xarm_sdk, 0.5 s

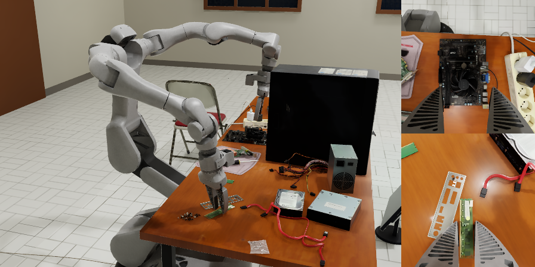R 552 -339 17, 12 21 -97, 89 -46 1, 35. L 497 447 125, -14 -1 -99, -6 100 0, 102. Camera 970 -1662 807, -33 88 -34, 94 35 0
right.set_servo_cartesian([552.5, -339.0, 17.3, 179.5, -13.6, 62.5])
right.set_gripper_position(250)
left.set_servo_cartesian([497.5, 447.2, 124.7, -179.7, -8.4, -176.5])
left.set_gripper_position(722)

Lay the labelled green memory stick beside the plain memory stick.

right.set_servo_cartesian([553.4, -335.0, 19.8, 179.6, -13.7, 62.4])
right.set_gripper_position(207)
left.set_servo_cartesian([497.4, 447.1, 124.5, -179.7, -8.4, -176.4])
left.set_gripper_position(726)
